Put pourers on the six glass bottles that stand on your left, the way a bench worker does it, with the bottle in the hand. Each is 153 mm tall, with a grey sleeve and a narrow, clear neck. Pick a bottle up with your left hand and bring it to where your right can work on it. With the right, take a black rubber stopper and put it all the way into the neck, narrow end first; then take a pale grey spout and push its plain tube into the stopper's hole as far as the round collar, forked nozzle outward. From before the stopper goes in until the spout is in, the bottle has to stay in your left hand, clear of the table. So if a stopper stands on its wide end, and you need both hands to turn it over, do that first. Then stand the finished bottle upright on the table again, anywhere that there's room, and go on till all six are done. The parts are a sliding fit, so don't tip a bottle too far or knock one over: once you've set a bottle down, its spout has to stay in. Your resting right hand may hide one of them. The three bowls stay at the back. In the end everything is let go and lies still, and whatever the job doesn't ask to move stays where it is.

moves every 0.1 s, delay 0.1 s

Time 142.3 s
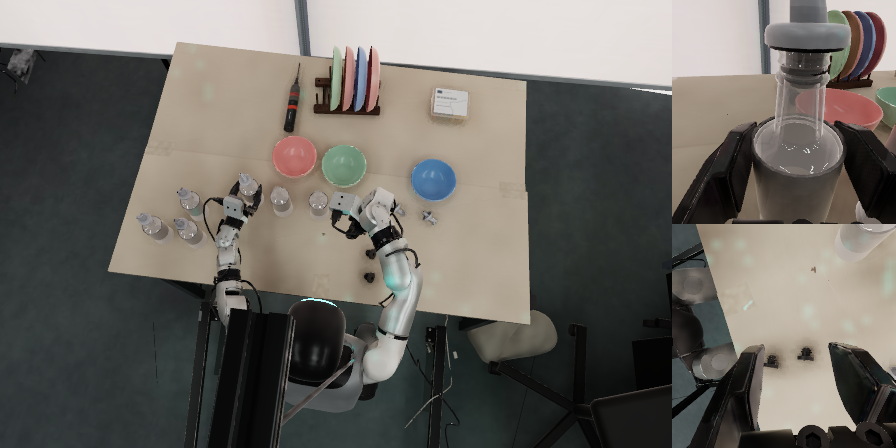C573 R507800338466593489533523592044e533753300 L440818379534502594594500466053e435810290

hold
hold
hold
hold
hold
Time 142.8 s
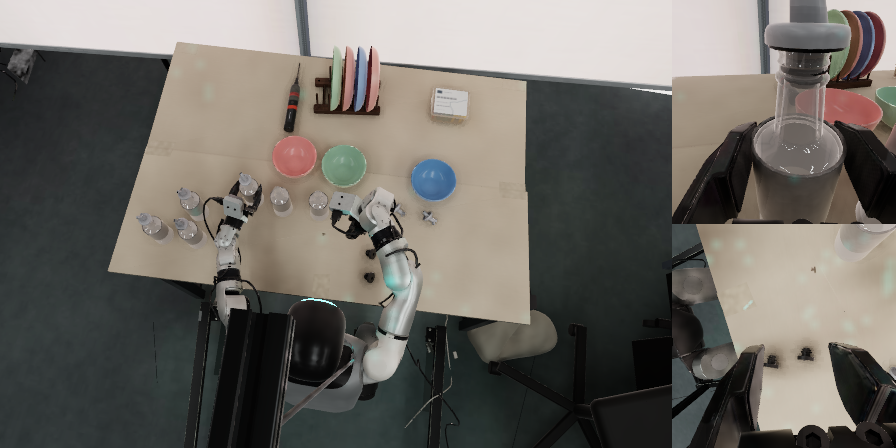C573 R507800338466593489533523592044e533753300 L440818379534502594594499466053e435810290

hold
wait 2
R502503500501500502500 L499501500499499500526
R503506499502501505500 L499501500500499500526
R506512496504501510500 L498497494501500500517
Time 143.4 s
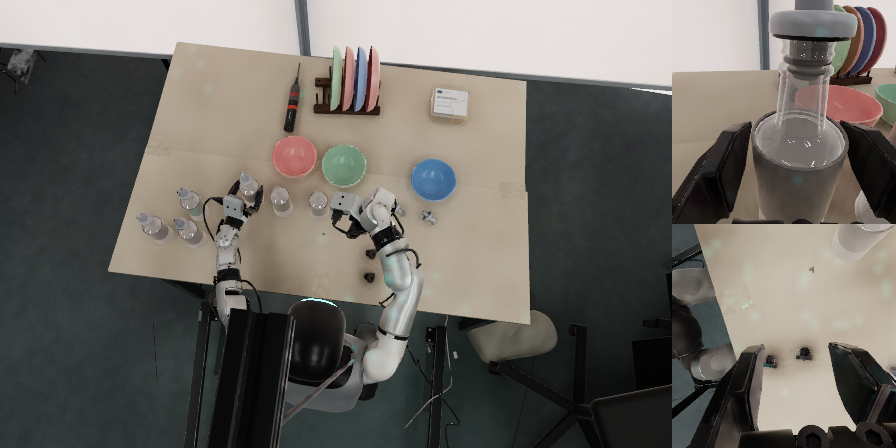C573 R508800338465593490533522592044e535754299 L440819379534505594594498466068e434810289

R507517494506502513500 L497494489
R507521492509501516500 L493493477
R505522491510501518500 L490490470
R504521492511501519500 L494489467503501500500
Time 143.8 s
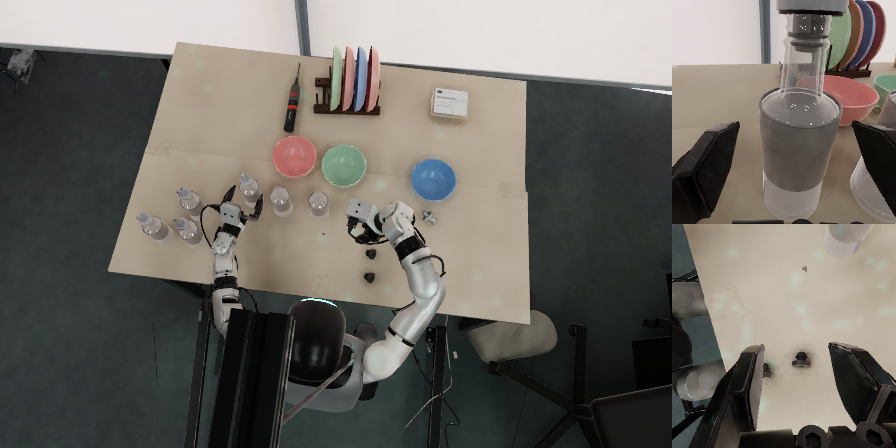C573 R514807337451587500536520591044e548757294 L437821372534506594594498466077e432812283

R503519493512500519500 L499488469504502499500
R504518494513500519500 L509489475504502500500
R505517495514501519500 L516490481504503500500
R505516496514501520500 L525490485503504500500
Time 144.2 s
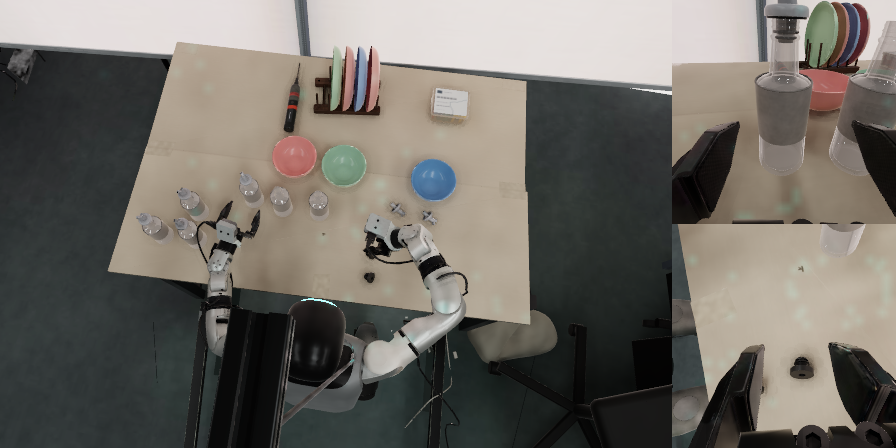C573 R519817333434575512536517592044e560766286 L438820362536505593593499464077e429813272

R505514497514502520500 L528491486502504500500
R507512498514502519500 L530491489502503501500
R508509500513503517500 L527492493502503501500
R507505501511502513500 L522494496
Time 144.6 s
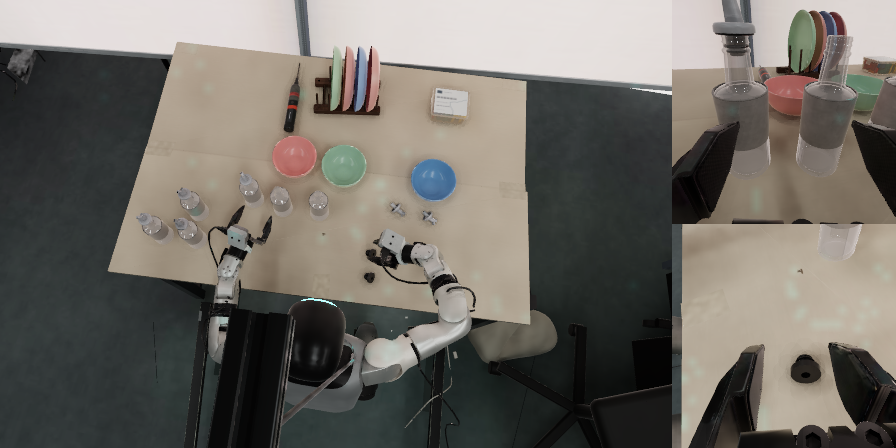C573 R522825331421557522536513593044e564776281 L447817357540503592592499460077e430814268

R505503501509501511500 L516498499
R505503500507501510500 L513500500500501501500
R504503499506502509500 L510500501
R504502500505502507500 L509499501501502501500
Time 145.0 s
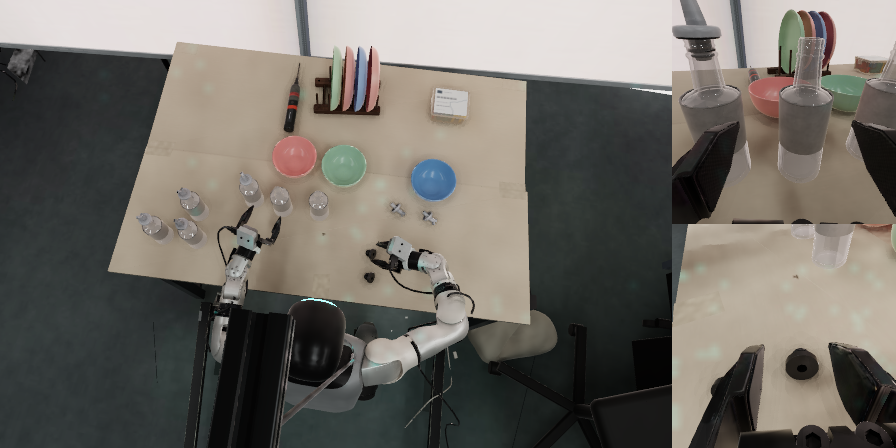C573 R524829330415544528536509593044e564782279 L452817357541504591591499459077e431815268

R503501500504502506500 L508499501
R504503499504501506500 L506500502
R504503498504501507500 L505502502
R504502499503501506500 L504501502501501500500
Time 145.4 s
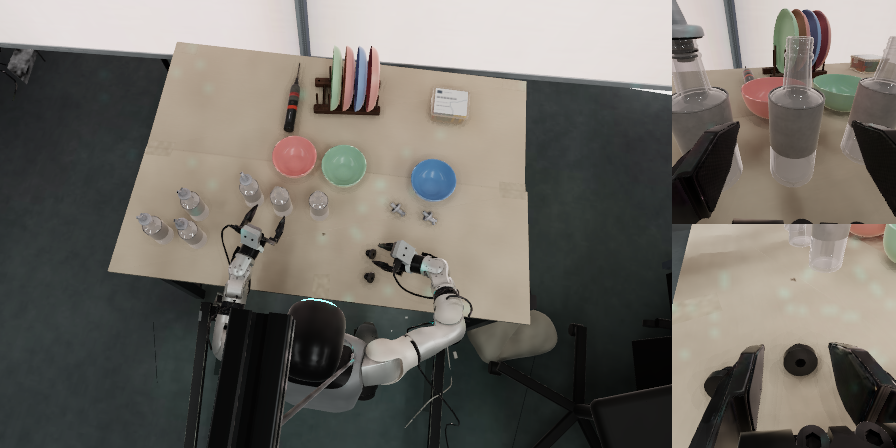C573 R526830330413537531536507593044e563787279 L455817358543504590590500457077e432816269

R503499500502502503500 L502500501
R502499500
hold
L500498500
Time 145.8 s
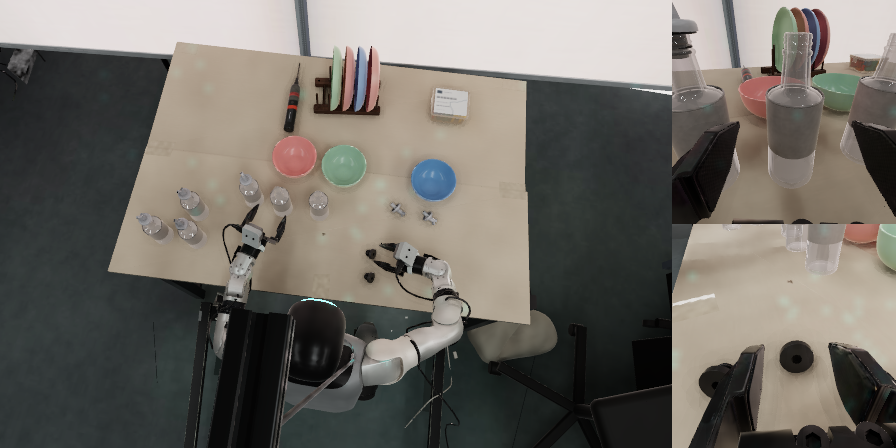C573 R527831330412534533537506593044e563789278 L455818358543504590590500456077e432816270

R499500498 L500498500
R499500498
hold
hold
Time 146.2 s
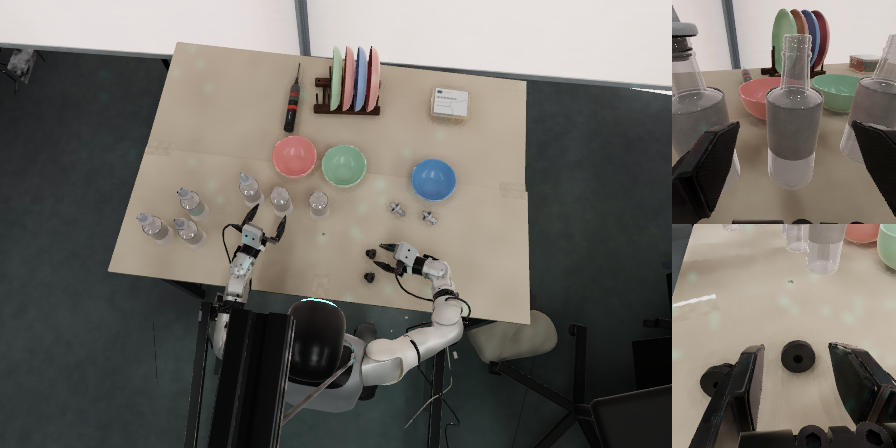C573 R526831330412534533537506593044e563789278 L456818358544503590590500456077e432816270

hold
hold
R500501501 L501500502
R499504501 L502499504
R496508502501500499500 L505500510500500500494
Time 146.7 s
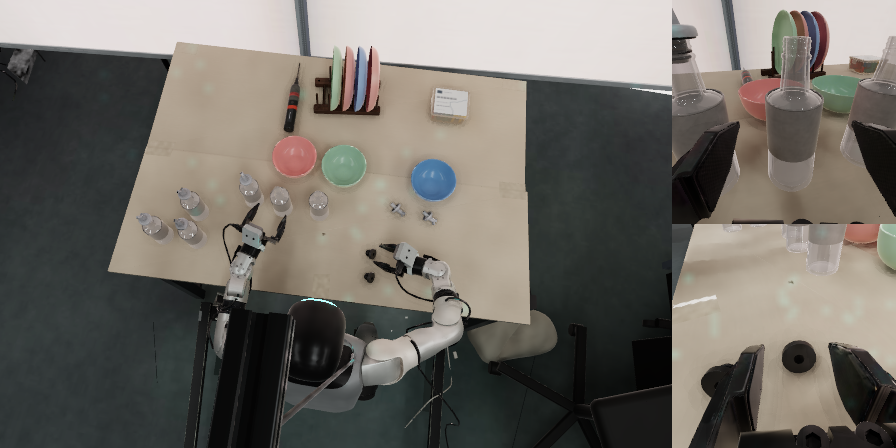C573 R526831330412533533537507593044e562789278 L456817359544502590590500456077e433816271

R495512503 L508502515499500500494
R495513503502500498500 L510504519499500500491
R496513501 L509505518498500501494
R497510501 L507506515
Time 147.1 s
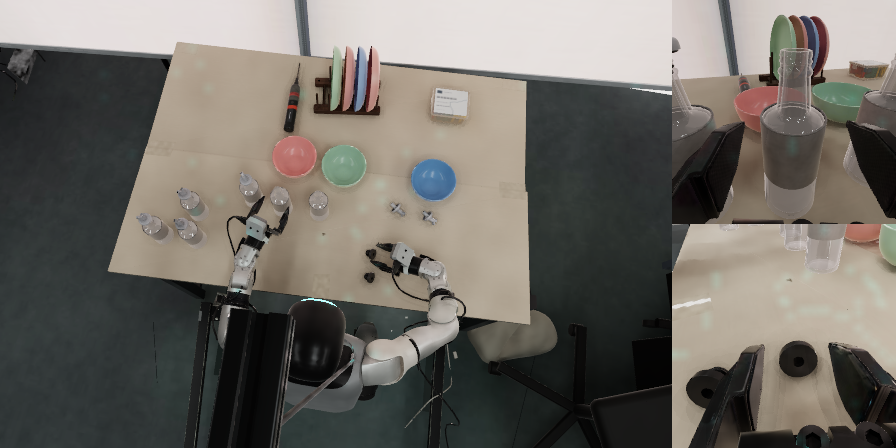C573 R524834331412532535538505592044e561792279 L459816364544501590590500456068e435816276

R498508500 L505505509
R498507499 L505505508
R498506499 L505503508
R497506499 L505502508
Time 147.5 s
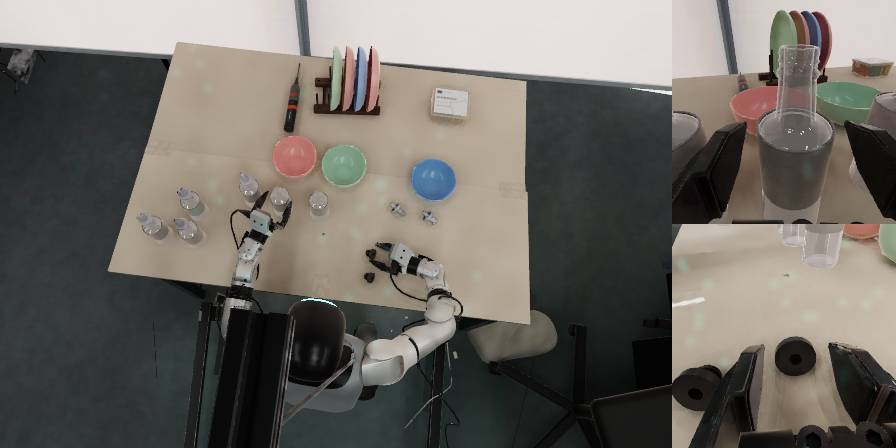C573 R524836332412533536539504592044e559794280 L461817368544502590590501456067e436816280

R497506499 L505502507
R497506499 L505501507
R497505499 L504501506
R497506499 L504501506
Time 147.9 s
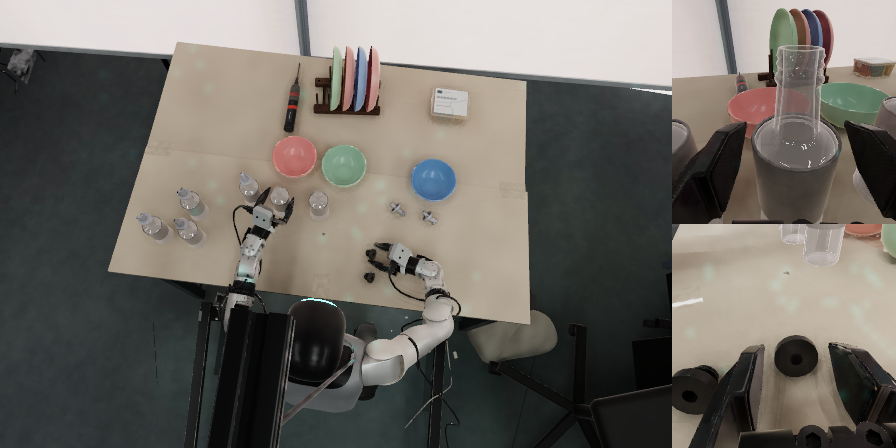C573 R523837332413533536539504592044e558795280 L462817371544503590590501456067e438815282

R498505498500498499472 L503501503500500500476
R498503498500498499472 L503501502500500500476
R499502498500499499485 L502500500500500500487
R499502498499499499490 L502500500500500500490
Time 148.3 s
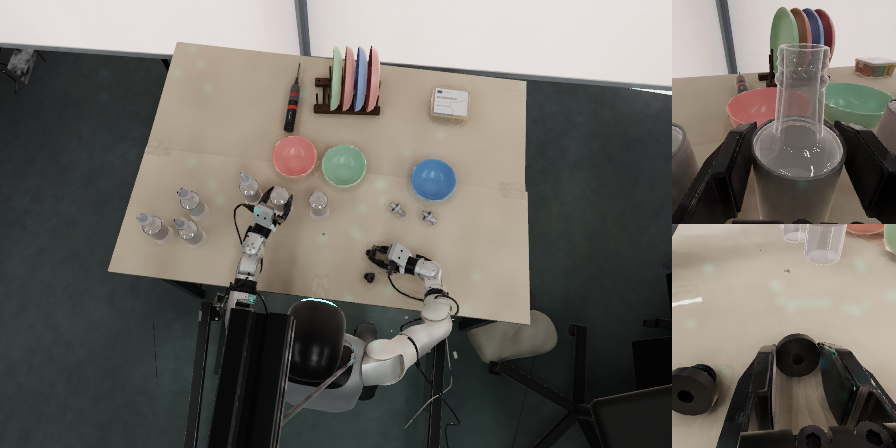C573 R523838332412533535539504592027e558796281 L462818372543503590590501457053e439815283

R500502498499499499490 L502500500500501500490
R500503498499499499490 L502500500500501500490
R499502499 L502500500
R499502498
R499502498
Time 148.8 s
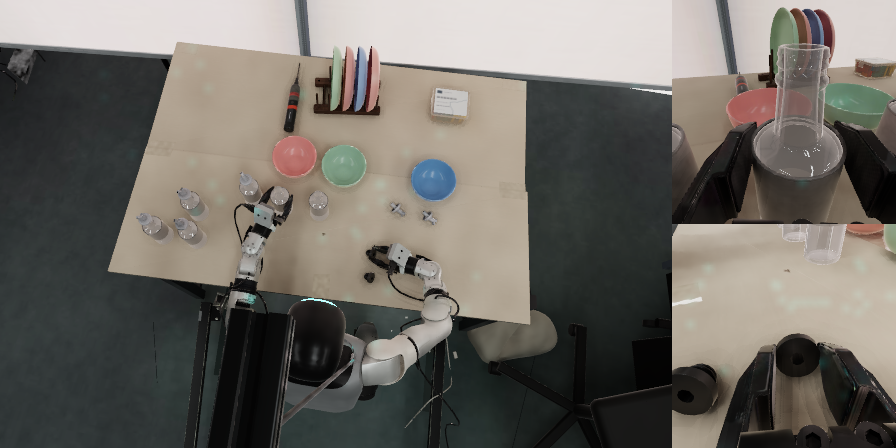C573 R523838332412533535539504592027e558796281 L462818372543503590590501457053e439815284

R499502499
R499502499
R499502499
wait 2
R499496499 L500496500
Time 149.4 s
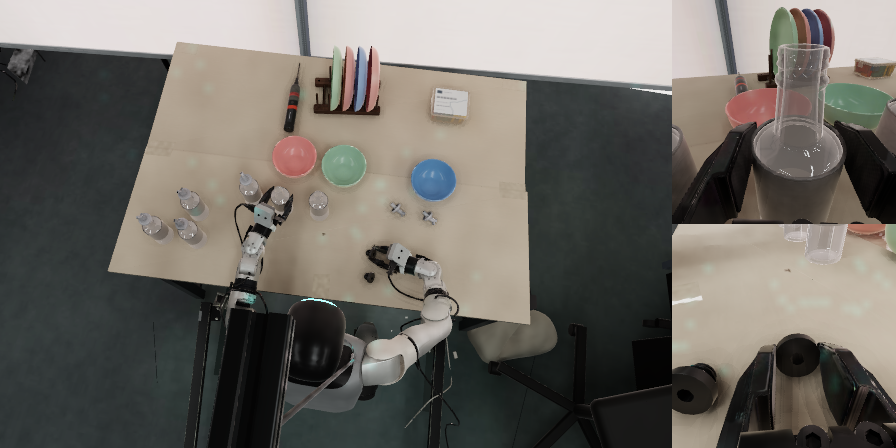C573 R523838332412533535538503592027e558795281 L463818372544503590590501456053e439815284

R499491499 L500492499
R498479501500498499490 L503486495500502504490
R497467506503498498490 L506481490501504506490
R492461508504496495490 L511481484501508510490
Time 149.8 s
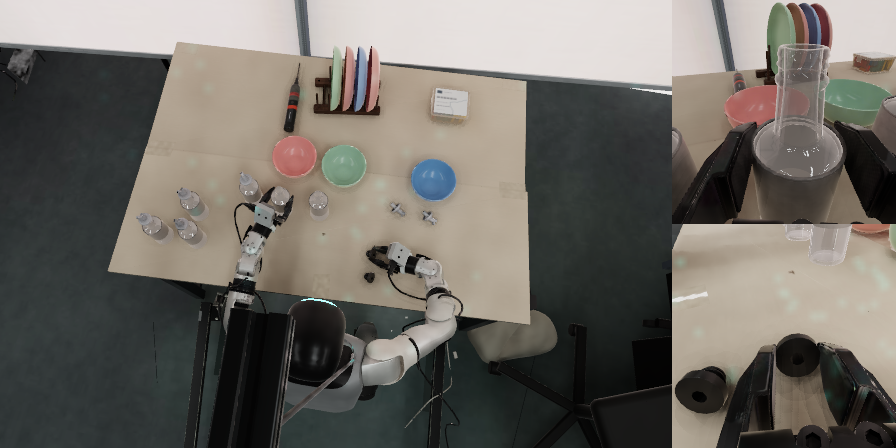C573 R523834332413536533537504593027e560791281 L463817371545507589589503455053e437815283

R488461507503495494490 L516485480501510513490
R490474505502496496490 L512489485501507509490
R489475502502496495490 L513490484502508510490
R486469502504495493490 L514491481502509513490
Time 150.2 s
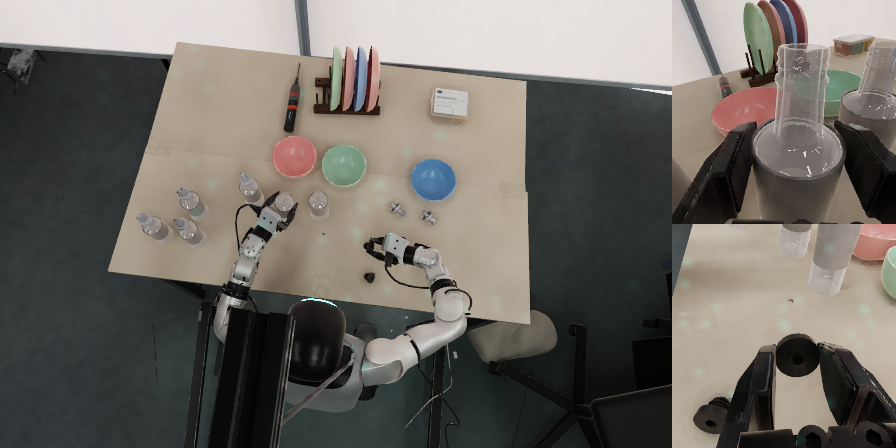C573 R520824334414542529531499595027e563781281 L467813365553514584583514446053e432812281

R483460501505493492490 L518491478501511516490
R482461498504493492490 L521491478501512516490
R488474498502496495490 L513493486501508511490
R489472499502496495490 L515494486502508511490
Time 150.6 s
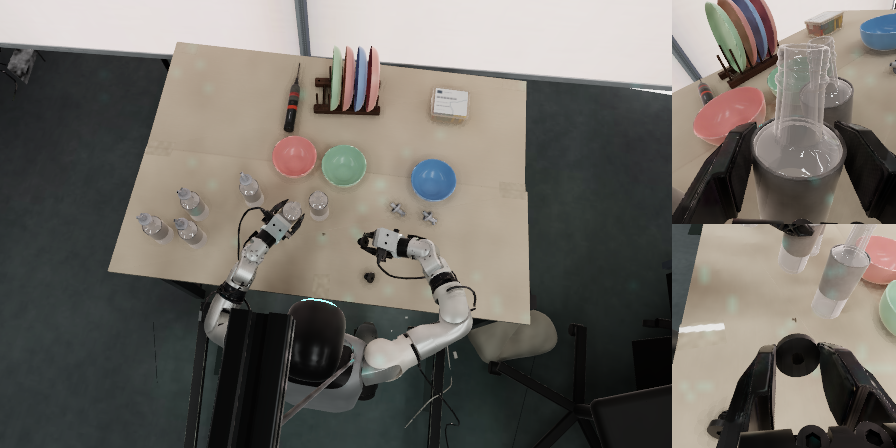C573 R515812333416550524523493597027e564772281 L473812358560525576571528435053e427809281

R489465502504495495490 L520495485502509513490
R491469502504496496490 L516495488502507510490
R492472503503496497490 L519499488501507511490
R491469505504496496490e496492504 L522502486501508514490
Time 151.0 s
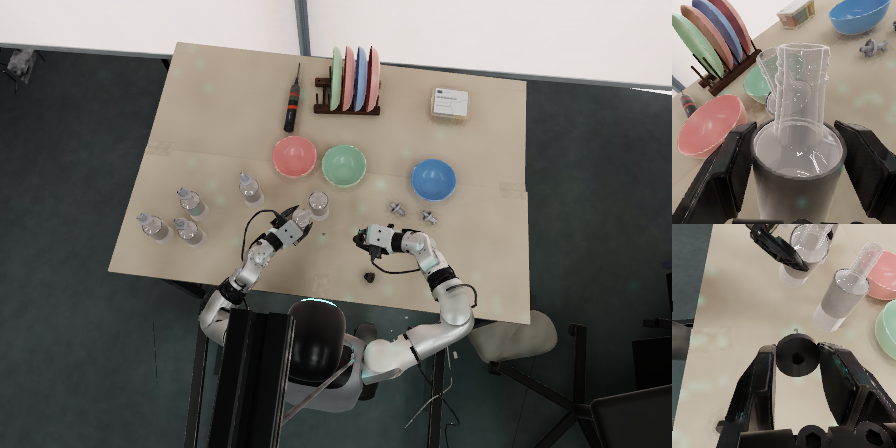C573 R512804333419555519517490598027e563766281 L480812353564534569559536428053e426806284

R490471508505496496490 L527502485502510516490
R490479508504497497490 L525503487501509515490
R492484507504498499490 L520504490501507512490
R494489506504499501490 L515502492501505510490
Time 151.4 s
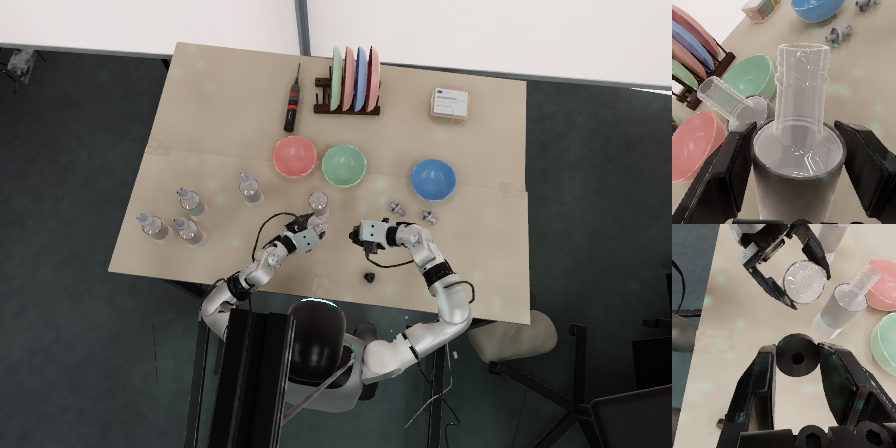C573 R509799334422560516511488599027e562764283 L489813348565546561542546421053e428804290

R494492505503500501490 L512500495501504508490
R493493505503500502490 L510497497501503506490
R494493505503500502490 L508497498501503505490
R495492504504500502490 L507497499502502504490
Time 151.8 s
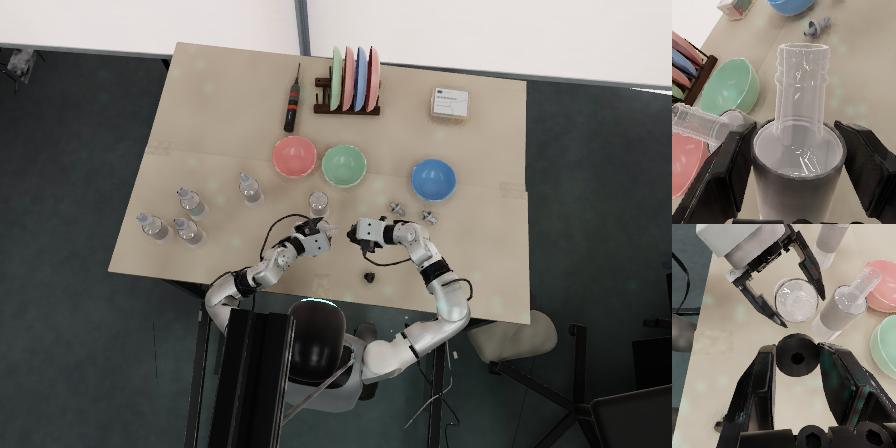C573 R507799334422561516511488599027e561764284 L494815345564553556531549418053e430802295

R496492504504500502490 L506495500502501502490
R496493503503500502490 L506494501502501502490
R496494503503500502490 L506493501502502502490
R495494503503500502490 L506493501503502502490
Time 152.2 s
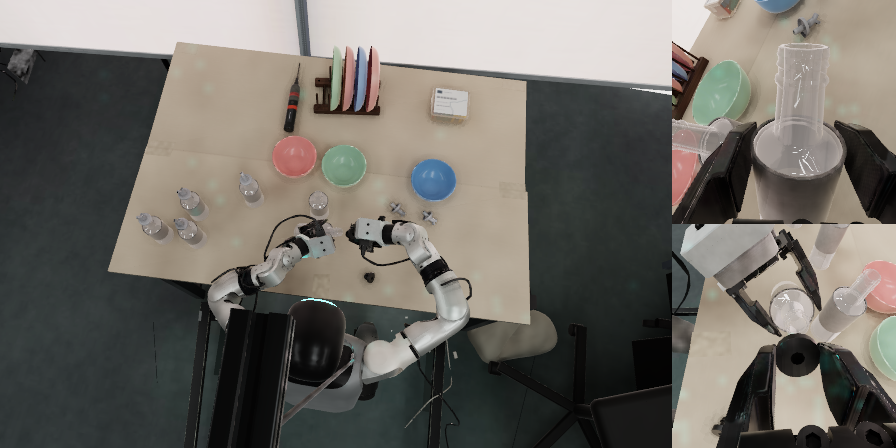C573 R507799335422561517511488599027e561764285 L496815344563557553526549417053e432801297

R496493503503500502490 L504494502
R496492503503499502490 L502494503
R497492503502499502490 L501493504503499499490
R497492503502500502490 L500492504503499499490
